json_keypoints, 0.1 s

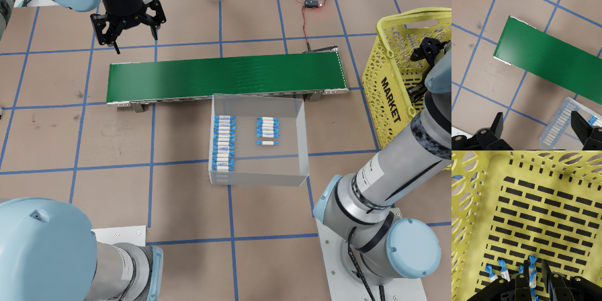R 457 -606 55, 1 0 -100, 29 -96 0, 21. L 477 199 342, -1 5 -100, 43 -90 -5, 89. Camera -38 20 897, 39 -2 -92, -6 -100 -1
{"right": {"points": [455.9, -606.0, 175.3, 450.8, -586.4, 55.2, 462.9, -625.6, 55.3]}, "left": {"points": [478.2, 193.8, 462.3, 499.8, 150.2, 339.8, 453.4, 248.7, 345.1]}}

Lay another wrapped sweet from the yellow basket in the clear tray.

{"right": {"points": [455.9, -605.1, 156.2, 449.4, -582.9, 36.2, 462.6, -627.2, 36.2]}}
